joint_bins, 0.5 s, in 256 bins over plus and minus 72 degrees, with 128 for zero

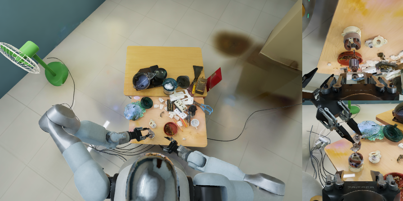R joints -61 23 -30 125 32 -12 10, 254 -60 112, 44 63 -65, 82 -57 0, 62. L joints -34 -48 129 -116 116 25 18, 312 28 133, 31 -75 -58, 92 38 0, 38. Camera 76 6 1354, 36 2 -93, 4 -100 0

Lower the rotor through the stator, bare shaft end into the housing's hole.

128 128 128 128 128 128 128 154 141 127 123 137 134 131 130 63
